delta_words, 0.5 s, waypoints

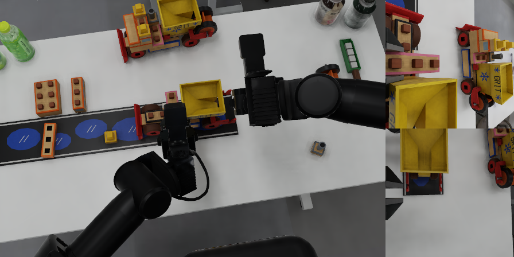R 120 898 355, -4 94 34, 99 0 12, 13. L -45 1006 344, -11 64 76, 99 1 14, 31. Camera 1113, 0 95 31, 100 0 0

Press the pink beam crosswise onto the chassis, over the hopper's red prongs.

R tipright 1 open 1 L right 4 down 8 tipaway 0 close 31
